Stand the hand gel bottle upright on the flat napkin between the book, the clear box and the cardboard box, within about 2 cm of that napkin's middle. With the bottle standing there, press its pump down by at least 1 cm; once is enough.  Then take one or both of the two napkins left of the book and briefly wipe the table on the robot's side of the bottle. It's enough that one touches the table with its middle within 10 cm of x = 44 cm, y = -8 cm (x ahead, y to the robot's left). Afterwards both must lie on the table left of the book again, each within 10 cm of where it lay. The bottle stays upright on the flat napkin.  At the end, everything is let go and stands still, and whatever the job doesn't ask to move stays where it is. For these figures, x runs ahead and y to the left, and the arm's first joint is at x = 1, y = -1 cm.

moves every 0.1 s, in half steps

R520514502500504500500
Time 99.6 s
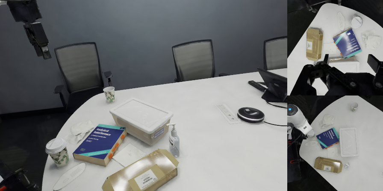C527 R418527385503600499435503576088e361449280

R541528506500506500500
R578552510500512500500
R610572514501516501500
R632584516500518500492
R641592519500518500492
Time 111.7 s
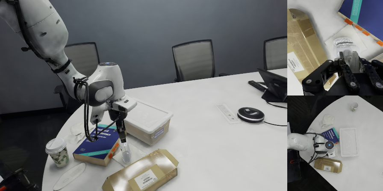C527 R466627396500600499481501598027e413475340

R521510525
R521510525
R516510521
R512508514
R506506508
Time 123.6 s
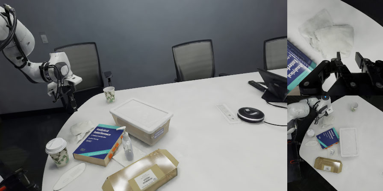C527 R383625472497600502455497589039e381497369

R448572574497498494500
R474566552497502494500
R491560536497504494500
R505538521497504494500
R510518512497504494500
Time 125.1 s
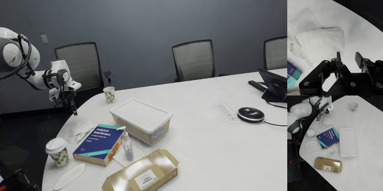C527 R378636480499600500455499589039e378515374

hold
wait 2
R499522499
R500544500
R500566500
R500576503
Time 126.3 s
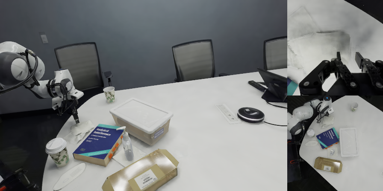C527 R377651478499600498456501590039e378527375

R499524516507498498500
R499522516506498497500
R499520516506498497500
R499520513506498497500
R498522511
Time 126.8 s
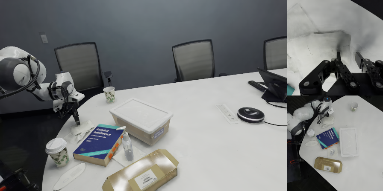C527 R378654478499600498456501590039e378531375

R499524510
R497526509
R499526507
R499524504504498498461
R499522501501498499461
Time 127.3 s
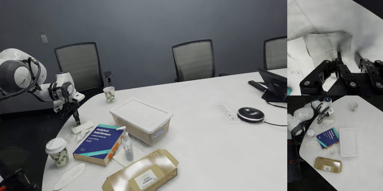C527 R378655480499600500456500590031e378533375

R497522500501498499464
R499524499501498499474
R500528492500498497483
R501530487499498499492
R501528487499498499492
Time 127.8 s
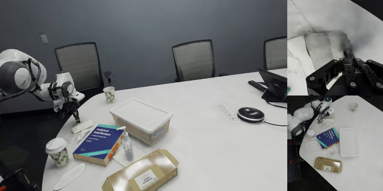C527 R377655481499600501456499590009e377533375

R501526487499498499492
R501526487
R501526487
R501524487
R501524487
R501524487
R501524487
R501524487
R501524487
R501524487
R501524487
R501524487
R501524487
R502502486
R504478484
R508446480
R512416476
R523390461
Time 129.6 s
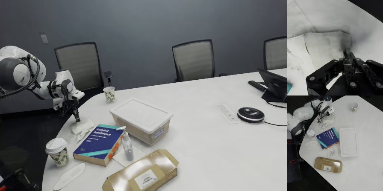C527 R378650481499600501456499590009e378528375

R532374448
R541376429
R546382415
R550394405
R550402399
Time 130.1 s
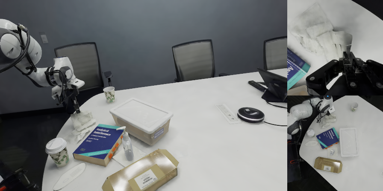C527 R386631475499600500457500590009e382507372

R543404404
R536404411
R527400424
R520398434
R513410444
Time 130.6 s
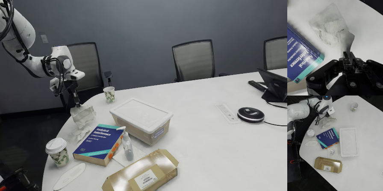C527 R393615466500600500456500590009e385490364

R507422449
R501448455
R499470460
R497484465
R496490469
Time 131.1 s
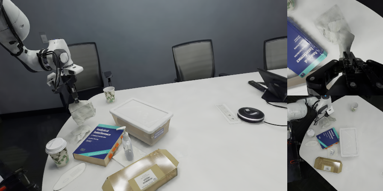C527 R394608464501600500456500590009e385483360

R496490472
R499488475
R499488477
R497492483
R495496490
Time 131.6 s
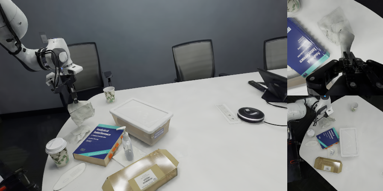C527 R394606460500600499455501589009e385481359

R496500496
R497504503
R499506507
R500504508
R500504508
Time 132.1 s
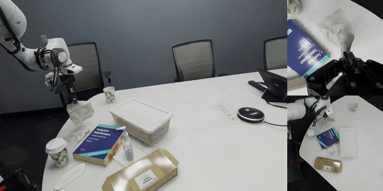C527 R393606460499600500455500589009e385480358

R502504507
R500504506
R502504504
R502504504
R502506504
R502506504
R502504504
R502504504
R502502504
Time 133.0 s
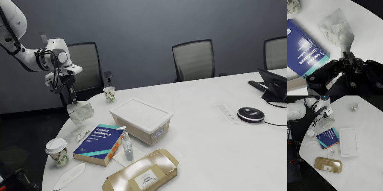C527 R393607460499600500455500589009e385480358

R502500504
R502498504
R502498504
hold
hold
hold
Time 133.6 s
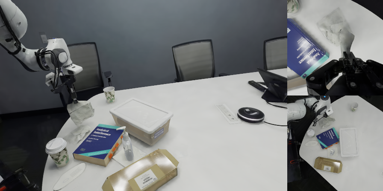C527 R393607461499600500455499589009e385480358

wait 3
R508482483500498500492
R517464467
R534448428500494500492
R548434392500492500492
R560436356500492500492
R565444336501492501492
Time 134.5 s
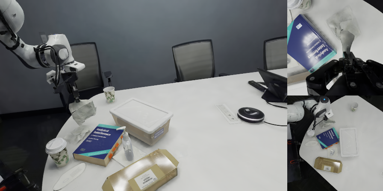C527 R402601451500600500452500588009e387473351

R563454324501490501492
R558462320501490501492
R544468317503490500492
R533472315503490500492
R513478313503490500492
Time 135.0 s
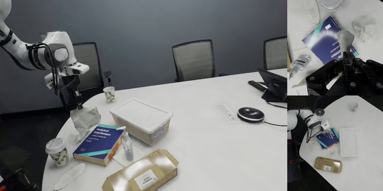C527 R414597423499600499447501585009e388460334

R499482313503490500492
R482488314504490498492
R470494314506490500492
R466500316506490500492
R466506319504490498492
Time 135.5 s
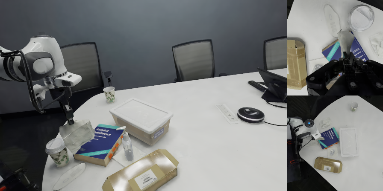C527 R413599393498600498443501582009e385452318

R479524341506492497492
R489540362506494497492
R502562392506494497492
R512580413504496496492
R517586434
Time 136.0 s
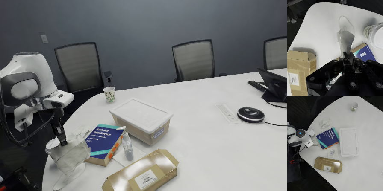C527 R413608373499600500441499581009e385450314

R521590445
R520586455
R518580460
R517574461
R517572464
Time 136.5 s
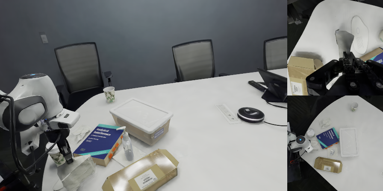C527 R418622364500600500441500581009e395457326

R519570468
R519572468
R516576471
R513582474503494503492
R506586481503494503492
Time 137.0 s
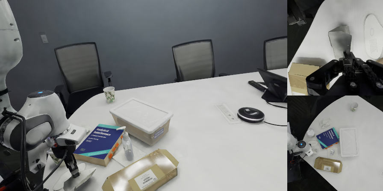C527 R423635358501600499442501581009e403467337

R501588487503496503492
R496584496
R490580502503496503492
R492570509503496503492
R494560516
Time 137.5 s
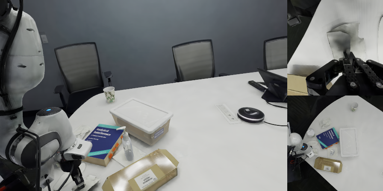C527 R424649356501600498441502581009e410480348

R508540535504498504492
R522522550504498504492
R531508561504498504492
R532502560503500506492
R513502539503498506492
